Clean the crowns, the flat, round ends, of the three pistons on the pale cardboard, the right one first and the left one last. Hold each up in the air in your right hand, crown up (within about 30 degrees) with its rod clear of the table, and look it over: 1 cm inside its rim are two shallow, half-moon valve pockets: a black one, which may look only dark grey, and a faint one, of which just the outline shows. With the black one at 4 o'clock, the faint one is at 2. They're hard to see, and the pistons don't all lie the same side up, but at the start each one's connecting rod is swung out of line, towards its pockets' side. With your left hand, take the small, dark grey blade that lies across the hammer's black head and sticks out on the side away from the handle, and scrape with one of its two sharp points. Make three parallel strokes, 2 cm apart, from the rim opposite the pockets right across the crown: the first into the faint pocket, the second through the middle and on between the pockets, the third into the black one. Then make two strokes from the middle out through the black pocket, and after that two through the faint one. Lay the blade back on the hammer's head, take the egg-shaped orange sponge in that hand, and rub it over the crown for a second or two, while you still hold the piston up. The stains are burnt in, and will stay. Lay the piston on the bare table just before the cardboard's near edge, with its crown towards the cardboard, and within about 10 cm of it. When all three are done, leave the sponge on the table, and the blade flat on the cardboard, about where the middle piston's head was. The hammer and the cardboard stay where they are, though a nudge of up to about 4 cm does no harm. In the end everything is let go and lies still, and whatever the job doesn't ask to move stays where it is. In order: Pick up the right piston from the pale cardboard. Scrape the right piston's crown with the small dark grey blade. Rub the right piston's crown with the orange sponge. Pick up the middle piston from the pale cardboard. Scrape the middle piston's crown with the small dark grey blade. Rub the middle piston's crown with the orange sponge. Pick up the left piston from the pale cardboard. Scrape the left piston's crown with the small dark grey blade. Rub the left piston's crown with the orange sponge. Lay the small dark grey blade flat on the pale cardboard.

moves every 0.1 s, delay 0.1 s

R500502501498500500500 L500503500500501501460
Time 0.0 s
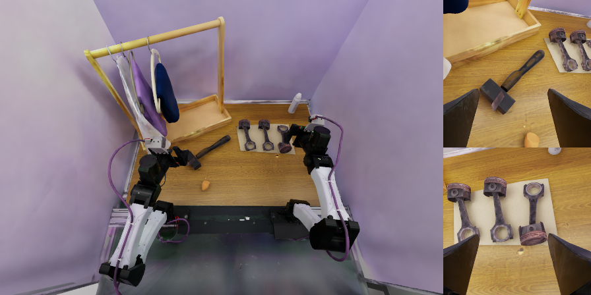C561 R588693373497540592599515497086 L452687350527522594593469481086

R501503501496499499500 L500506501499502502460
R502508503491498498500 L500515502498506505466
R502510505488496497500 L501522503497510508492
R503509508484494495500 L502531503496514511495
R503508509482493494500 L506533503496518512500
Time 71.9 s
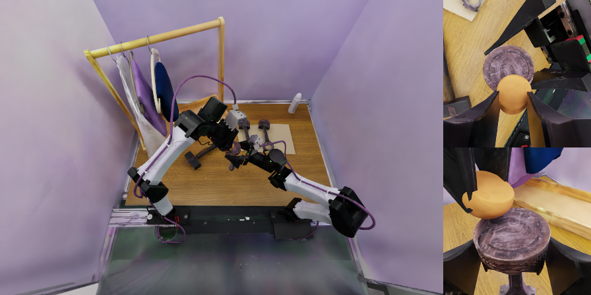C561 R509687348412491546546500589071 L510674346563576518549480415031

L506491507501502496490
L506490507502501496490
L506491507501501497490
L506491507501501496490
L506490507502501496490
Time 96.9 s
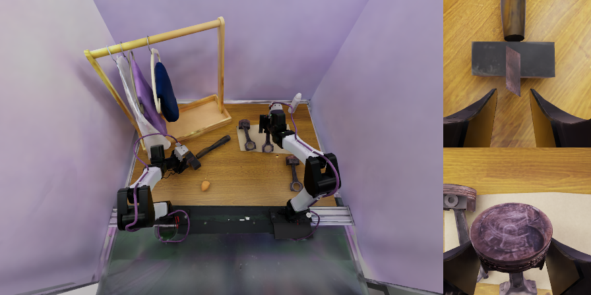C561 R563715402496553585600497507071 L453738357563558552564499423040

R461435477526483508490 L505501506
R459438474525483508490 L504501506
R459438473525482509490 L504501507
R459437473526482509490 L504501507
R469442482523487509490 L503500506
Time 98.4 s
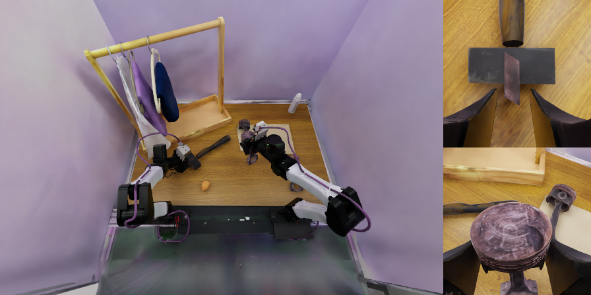C561 R529701369444527578581500558071 L455739358563558551564498423040

R462447466522482519490 L500497504
R464446467522483519490 L500497503
R472446474520486518490 L500497503
R477446478519488519490 L500498501
R481446481519490518490
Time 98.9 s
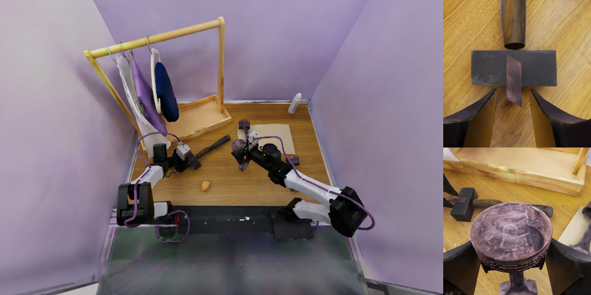C561 R518701358428520567569501573071 L455739359563558552564499423040

R482448481518491518490
R482448480517490518490
R484449482517491518490
R487450484516492517490
R489451487516494517490
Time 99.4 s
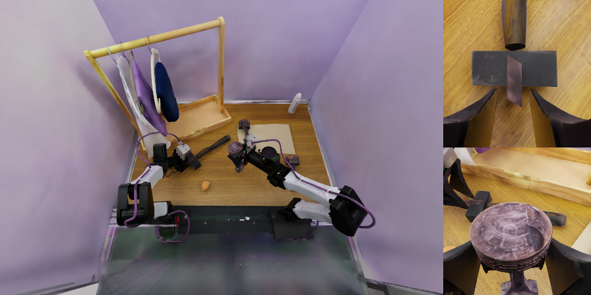C561 R513699354423514562563501578071 L455739359563558552564499423040

R490452487515494516490
R490453487515494516490
R489454486515494516490
R490454487514494516490
R492455489514495516490
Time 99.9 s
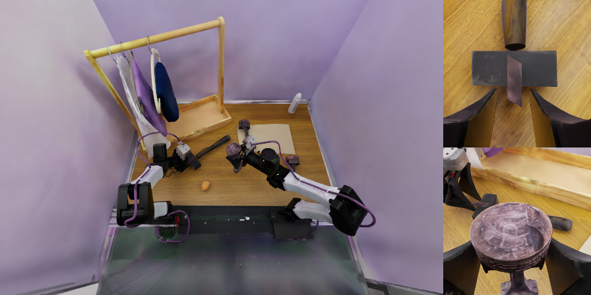C561 R511698351420512559559501580071 L455739359563558552564499423040

R494456491514496515490
R495456492513497515490
R495457492513497515490
R495457493513497515490
R496458494512497514490
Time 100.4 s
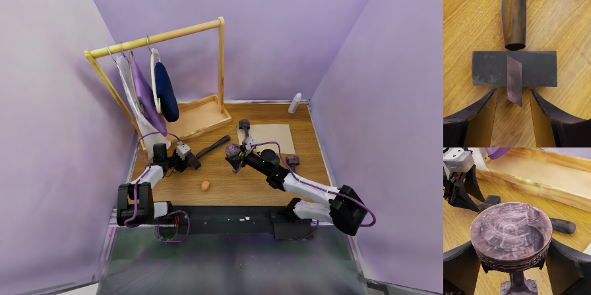C561 R510698350419510558558500582071 L455739359563558552564499423040

R497458497512498513490
R498461499511499512490
R498467500509500511490
R498477501507500508490
R499485502504500505490
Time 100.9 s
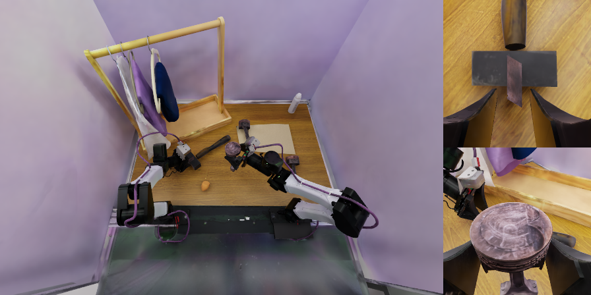C561 R509690349417499556556499583071 L455739359563558552564499423040

R500491502502501503490
R500495502
R500496502
R500496502
R500496502
R500496502
R500496502
R500496501
R500496501
R500496501
R500496501
R500496501
R500496501 L500500500500500501460
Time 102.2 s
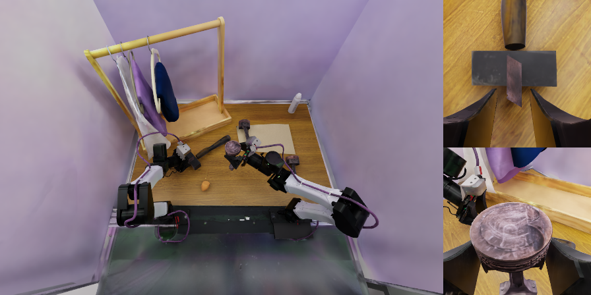C561 R509688349417495556556499583071 L455739359563558552564499423040

R500496500 L500500500500500500460
R500496500 L500500500500500500474
R500497501 L500500501500500500484
R499496500 L500500501500500500484
R499497500 L500500501500500500484
R499496500 L500497501
R499497500 L500494501
R499497500 L500486500499500500490
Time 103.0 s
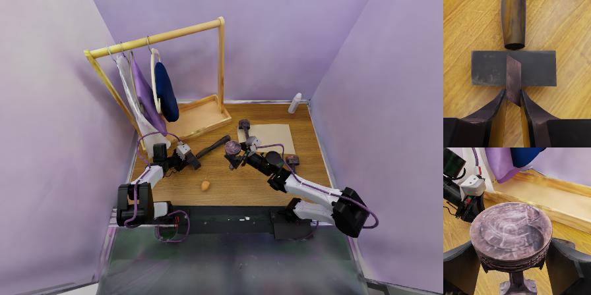C561 R509688349417495556556499583071 L455738359563558551564499423016

R499497500 L501478500499499499490
R500496500 L503469498495497497490
R500497500 L505465495491495495490
R500497500 L509465491483492493490
R500497500 L511466487478489490490
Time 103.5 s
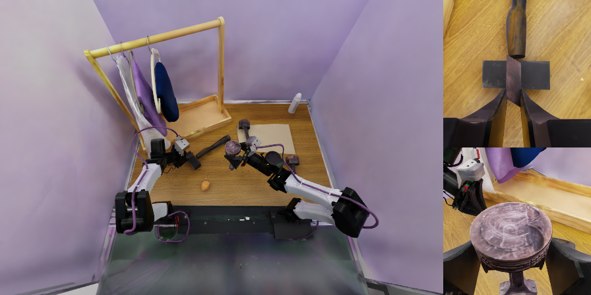C561 R509688349417495556556499583071 L456727360563557553566497425016

R500497500 L513469483474488489490
R500497500 L512470481472486488490
R500497500 L512469481471486488490
R500497500 L512468481471485487490
R500497500 L513468482471485487490
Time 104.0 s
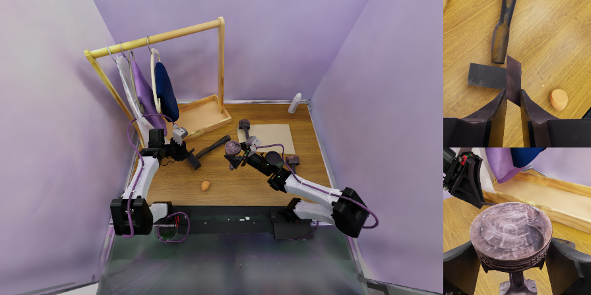C561 R509688349417495556556499583071 L460712358564560547572472437016

R500497500 L513470481470485487490
R500497500 L514471482470486487490
R500497500 L514471483469486487490
R500497500 L515470483470487486490
R500497501 L515469483470487486490
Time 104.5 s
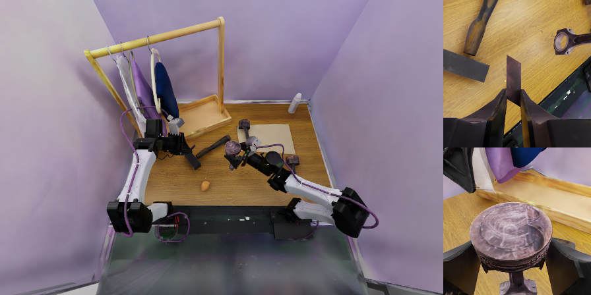C561 R509688349417495556556499583071 L464697354565563542576448461016

R500497501 L517469482470487485490
R500497501 L520468482470487485490
R500497501 L525470479470488484490
R500497501 L529472478470488484490
R500497501 L533475475470487484490
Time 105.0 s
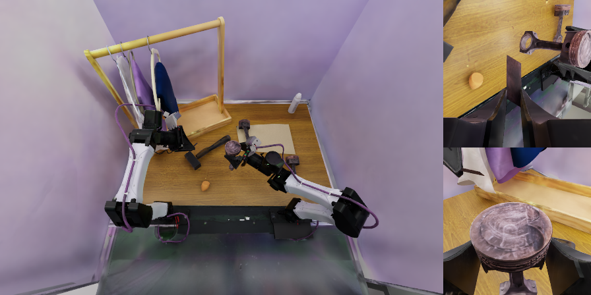C561 R509688349417495556556499583071 L470683350568564535571430489016

R500497501 L536477475471487484490
R500497501 L537476475472486485490
R500497501 L537473475474485485490
R500497501 L536471477475484485490
R500497501 L535471480476484486490
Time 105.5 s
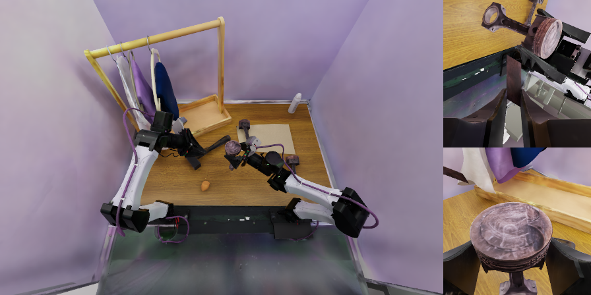C561 R509688349417495556556499583071 L484676339574562524558422522016

R500497501 L534473486477483487490
R500497500 L532477492478483488490
R500497501 L523484499484486491490
R500497501 L520490510487487493490
R500497500 L518496517490489494490
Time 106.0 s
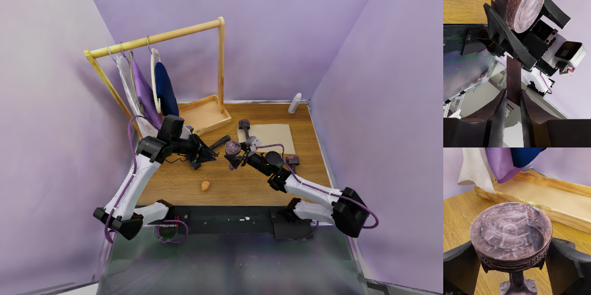C561 R509688349417495556556499583071 L495667331579558519543424549016

R500497500 L516500517493492496490
R500497501 L514505520495494497490
R500497500 L511509522497496499490
R500497500 L509511522498497500490
R500497500 L508512520
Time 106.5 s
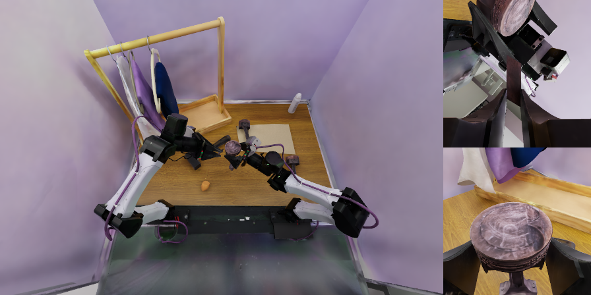C561 R509688349417495556556499583071 L499665334580556521536427558016

R500497500 L507510519
R500497500 L505508516
R500497500 L504508516
R500497500 L504508517
R500497500 L504508516
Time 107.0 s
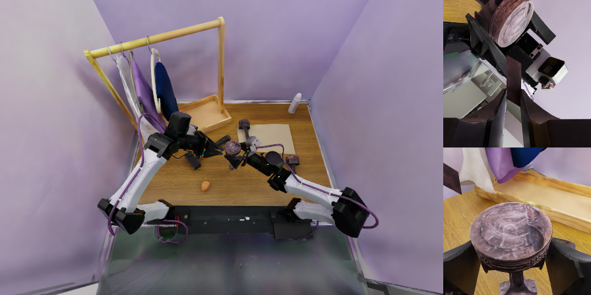C561 R509688349417495556556499583071 L501667337580556520536428559016

R500497500 L504507514
R500497500 L503505511
R500497500 L502504510
R500497500 L502504510
R500497500 L502504510
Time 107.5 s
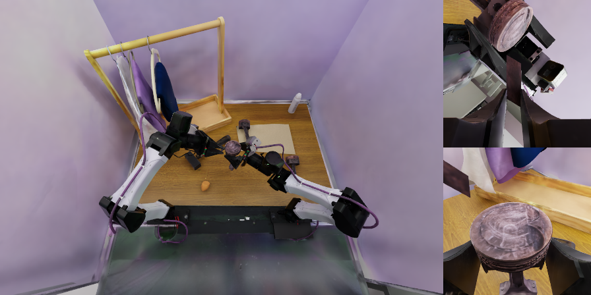C561 R509688349417495556556499583071 L502668338580556520536428559016

R500497500 L502504509
R500497500 L501503506
R500497500 L499502504
R500497500 L498502502
R500497500 L498503501
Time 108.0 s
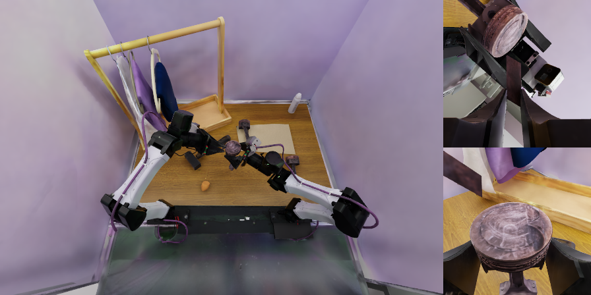C561 R509688349417495556556499583071 L503668340580556521535427558016

R500497500 L499503499
R500497500 L500503499
R500497500 L500503499
R500497500 L500502499
R500497500
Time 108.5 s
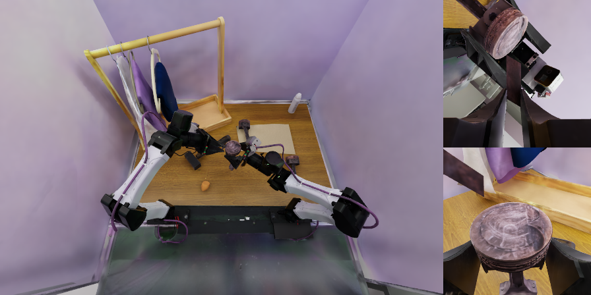C561 R509688349417495556556499583071 L502669341580556521535427559016

R500497500
R500497500
R500497500
R500497500 L500502499500501499490
R500497500 L501504499
R500497500 L501505498499502498490
R500497500 L502503498500503497490
R500497500 L502507498500503497490
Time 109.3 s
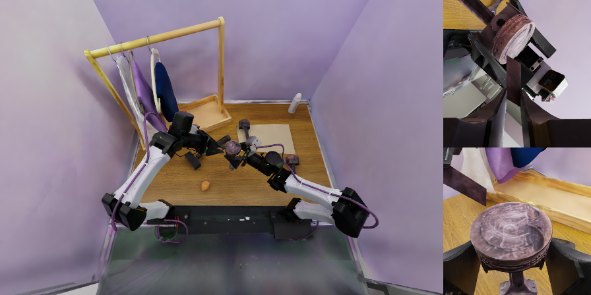C561 R509688349417495556556499583071 L502672341580557520536428560016

R500497500 L503512498501503496490
R500497500 L505510502500502497490
R499494499502499502490 L507506506
R498490499504498504490 L509502510
R498489499504498504490 L511501514
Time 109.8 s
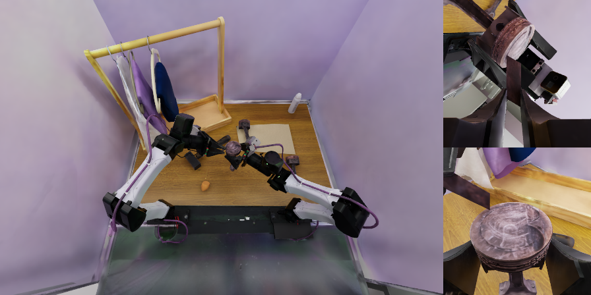C561 R510690349418499558558499582071 L503675342581554521535426558016

R498489499504498504490 L512500516
R497488498504498504490 L513500517
R497488498504498504490 L513500518
R497487498504498504490 L512499518
R497487499504498505490 L508493514
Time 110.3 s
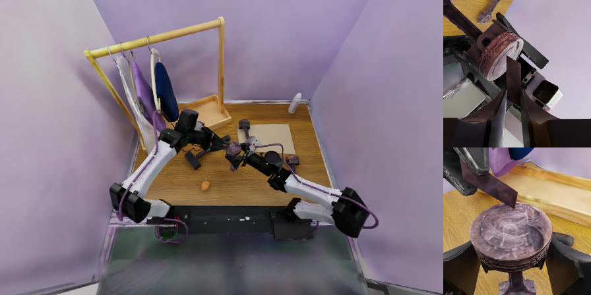C561 R510691349418500557557499582071 L507676348582554519535426558016

R498487499504499505490 L505488509
R498487500504500505490 L501481503
R500489502504501504490 L499477498
R501492503503502503490 L498481490
R501496503501502502490 L498486484
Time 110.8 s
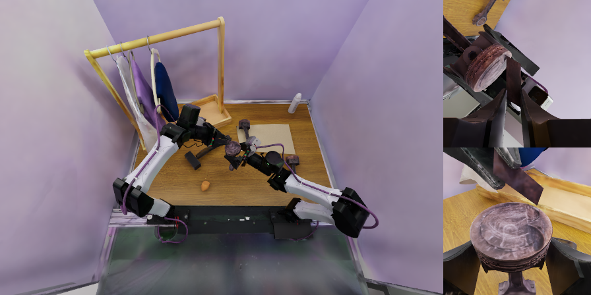C561 R509688348416495555555499584071 L508672351582554520535426558016

R501498503 L497493476
R501499502 L496492471
R501499502 L496492468
R501499502 L497493474
L498496480
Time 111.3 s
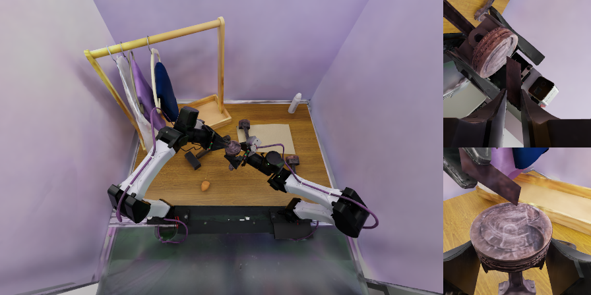C561 R509688349417495555555498583071 L507670345582554520535425557016

L498500483497499500490
L498502483496500500490
L498499483
L499497484
L499498484
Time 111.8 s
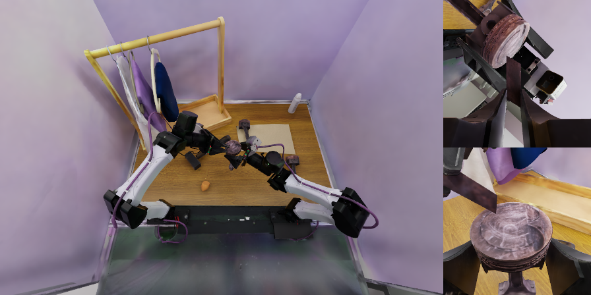C561 R509688349417495556556499583071 L506671341581555520535426558016

L498500485
L499499489
L500496492
R500498500 L501496494
R500497500 L501495494
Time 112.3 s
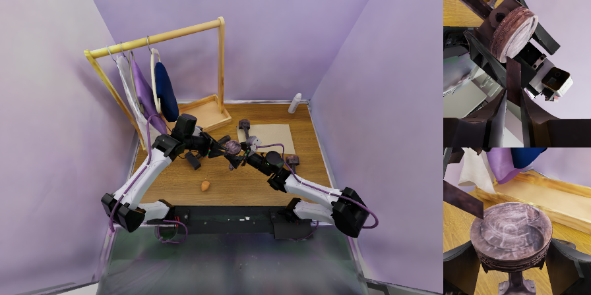C561 R509688349417495556556499583071 L505672339581555520535427558016

R500497500 L501495494
R500498500 L501495494
R500497500 L501496494
R500498500 L500496495
R500497500 L500498497
R500497500
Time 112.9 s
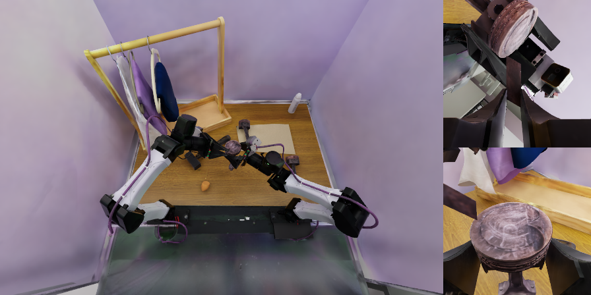C561 R509688349417495556556499583071 L506671337582554519535427558016

R500497500
R500497500
R500497500
R500497500
R500497500
R500497500
R500497500
R500498500
R500498500 L502509501
R500497500 L504516500
R500497500 L507515506
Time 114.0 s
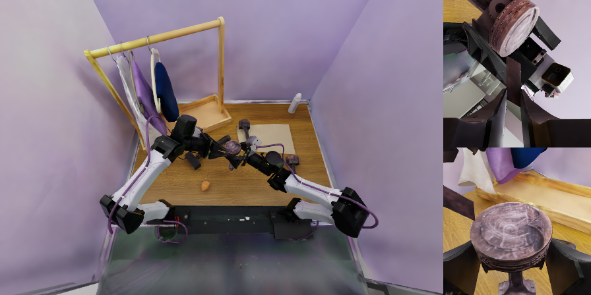C561 R509688349417495556556499583071 L506672337582554519535427559016

R500496500 L509509512
R500492499503500502490 L512505518
R499491499503500503490 L515504523
R499490499504499503490 L516503526
R498488498504498504490 L515501527
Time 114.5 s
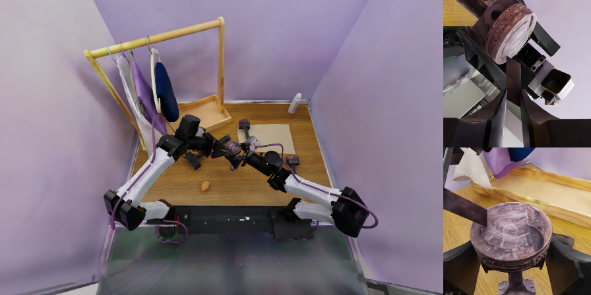C561 R510691350418499558558499582071 L509674340582554518535427559016

R497487497504498504490 L514500527
R497486497504498504490 L514500528
R498486498505498504490 L510495522503499501490
R498485498505498504490 L506489516503499501490
R498485499505499504490 L501482509503499500490
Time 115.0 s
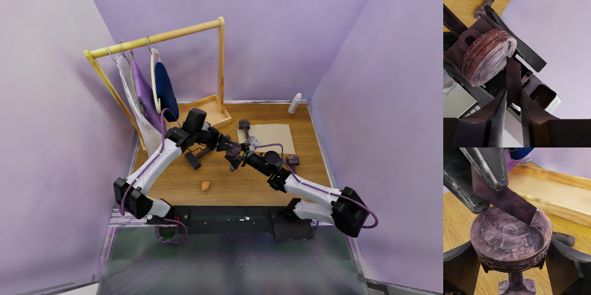C561 R509691349418499557557500582071 L513675348582555517535429560016

R500486500504500504490 L498477503
R501489503503501503490 L497480496
R503492504502502503490 L496486491
R503493504502502502490 L496491483
R503493504502502502490 L495491477
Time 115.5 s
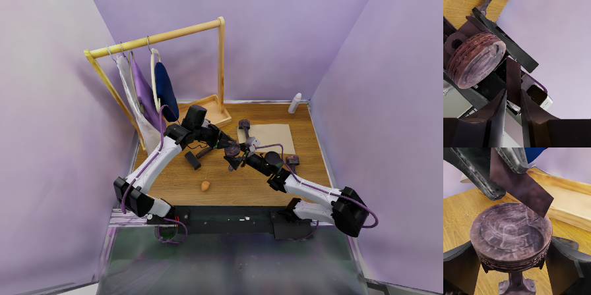C561 R508689348416496554554499584071 L513671348581555518535429560016

R503494504502502502490 L495491475
R503494504502502502490 L495492482
R503494504502502502490 L496496488
R502495503 L497500491
R501496502 L497502491
